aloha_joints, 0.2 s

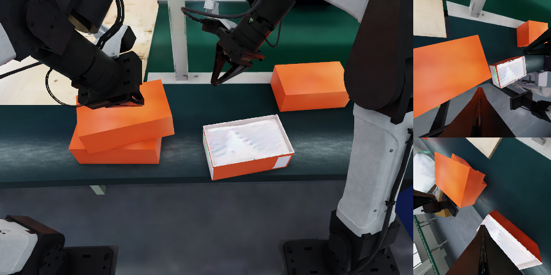R joints 19 115 105 -83 -37 -21, 318 -42 167, -24 55 -80, 55 -60 -58, 0. L joints -25 72 65 -57 11 -28, 249 105 184, 30 -36 -89, -6 -93 36, 0. Camera -90 0 552, 57 -4 -82, -4 -100 2
[-0.445, 1.257, 1.129, -0.999, 0.196, -0.488, 0.00, 0.334, 2.009, 1.826, -1.448, -0.647, -0.362, 0.00]

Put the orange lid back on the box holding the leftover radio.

[-0.326, 1.209, 1.058, -1.007, 0.225, -0.613, 0.00, 0.425, 2.068, 1.910, -1.411, -0.647, -0.293, 0.00]
